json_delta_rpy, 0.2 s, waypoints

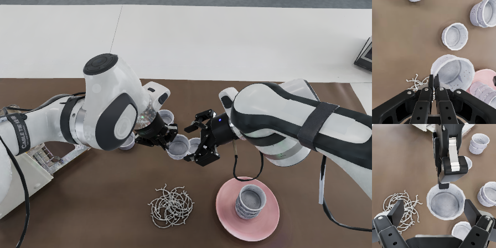R 482 7 203, 2 74 -68, 100 -2 0, 88. L 503 66 160, 2 -30 -95, 8 -95 30, 5. Camera 151 16 792, 56 -2 -83, 0 -100 2

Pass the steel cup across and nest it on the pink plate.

{"right": {"position": {"x": 3.9, "y": 1.6, "z": -4.2}, "rotation": {"roll": -1.9, "pitch": 0.2, "yaw": -0.4}}, "left": {"position": {"x": -21.6, "y": 6.1, "z": 6.5}, "rotation": {"roll": -1.6, "pitch": -0.2, "yaw": -0.5}, "grip": 0.00}}
